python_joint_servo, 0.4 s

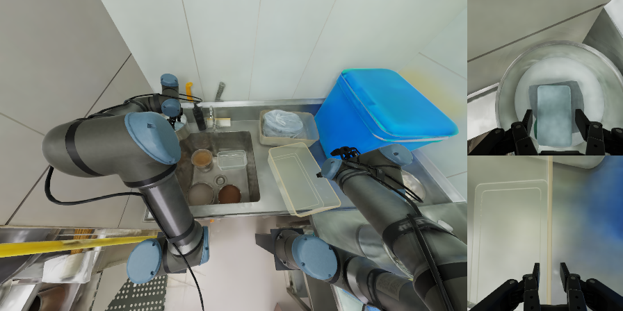R joints -112 -84 -134 -47 102 -34, 329 -494 92, 18 16 -97, 23 -97 -12, 34. L joints -79 -122 -84 -59 105 -57, 696 355 106, 5 28 -96, 93 -35 -6, 67. Camera 78 -10 753, 50 -1 -87, -2 -100 0
right.servo_j([-1.950, -1.461, -2.346, -0.828, 1.787, -0.595])
right.gripper.move(0.034)
left.servo_j([-1.371, -2.122, -1.474, -1.035, 1.827, -0.997])
left.gripper.move(0.067)

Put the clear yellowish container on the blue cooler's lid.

right.servo_j([-1.945, -1.478, -2.357, -0.801, 1.786, -0.590])
left.servo_j([-1.367, -2.129, -1.483, -1.017, 1.826, -0.995])
